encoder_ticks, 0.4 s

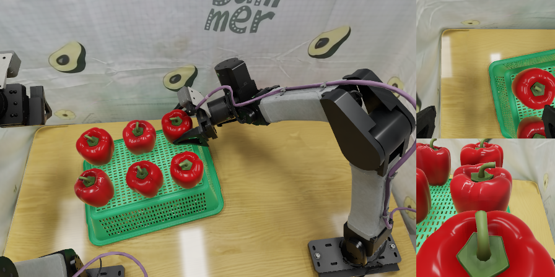R joints 34 114 67 11 -60 -31, 309 68 148, -13 95 -30, 99 14 -1, 69. L joints 11 75 90 -79 7 12, 276 345 299, 45 -4 -89, -4 -100 2, 89. Camera -103 38 773, 51 -6 -86, -12 -99 0
2431,3348,2808,2177,1370,1691,69,2177,2901,3074,1145,2127,2179,89

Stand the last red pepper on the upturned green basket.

2432,3347,2808,2179,1365,1690,64,2177,2901,3074,1145,2127,2179,90
